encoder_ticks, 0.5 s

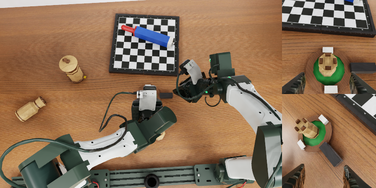R joints 5 88 45 -25 -40 -24, 299 -115 96, 25 66 -71, 66 -65 -38, 43. L joints -61 91 39 1 -42 -43, 267 1 91, 81 -7 -58, -6 -100 4, 51. Camera 8 26 895, 33 0 -94, -5 -100 -1
2100,3051,2565,1762,1595,1776,43,1349,3085,2489,2055,1568,1558,51

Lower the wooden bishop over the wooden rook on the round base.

2160,2893,2534,1675,1659,1776,71,1537,2923,2402,2096,1741,1711,51
